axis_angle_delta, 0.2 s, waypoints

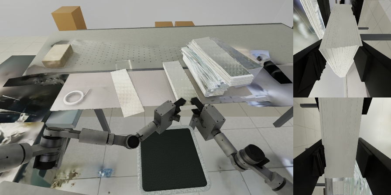R 603 -151 34, 90 43 -2, 2 1 100, 40. L 590 -89 35, 76 -65 -1, -1 1 -100, 37. Base. Head 8 46. Camera 126 8 549, 69 11 -72, 14 -99 -2

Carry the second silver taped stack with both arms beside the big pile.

right position: 0.0 -0.1 -0.4; rotation: -0.86 -0.13 0.49 0.1; gripper: 0.0
left position: 0.0 -0.1 -0.4; rotation: -0.86 -0.17 0.49 0.1; gripper: 0.0
base: 0.0 0.0 0.0
head: 0.0 -0.2
